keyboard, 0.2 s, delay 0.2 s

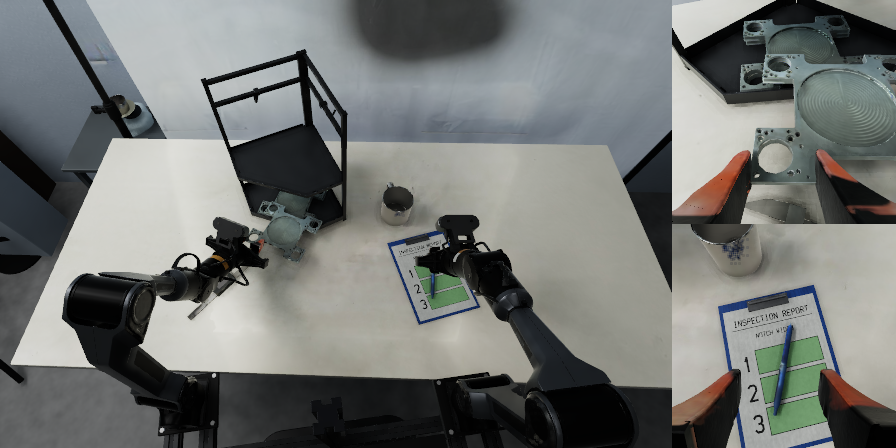R 231 782 384, -4 85 52, 100 4 1, 59. L -232 865 477, 32 59 74, 91 1 -41, 44. Camera 920, -2 86 52, 100 2 0

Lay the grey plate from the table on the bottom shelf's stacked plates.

R> d1 f1 s1 L> d5 f1 w12 x12
